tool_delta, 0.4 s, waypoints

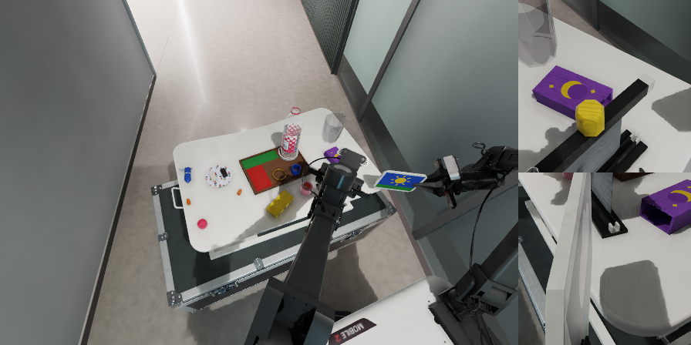R 512 635 386, -93 35 15, 16 0 99, 5. L 247 556 379, 47 43 77, 85 1 -52, 45. Camera 709, 0 83 56, 100 0 0

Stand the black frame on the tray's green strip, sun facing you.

R500500500500500500495 L504498556500501500499
